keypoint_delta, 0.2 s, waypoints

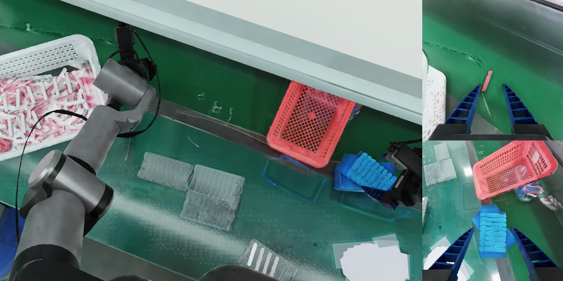R 375 1032 252, -47 81 35, 60 0 80, 85. L -204 1116 567, -10 79 61, 98 -2 18, 50. Camera 1129, 0 95 30, 100 0 0

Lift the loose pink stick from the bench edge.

R500500501497500494502500502 L499504502502500500493499499
